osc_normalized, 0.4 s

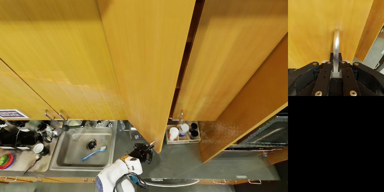R 402 -16 691, 58 -65 -49, -74 -67 2, 10. Camera 148 3 1553, 58 2 -82, -2 -100 -3

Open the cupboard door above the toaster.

[-0.064, 0.113, 0.001, -0.005, 0.008, -0.133, 0.99]
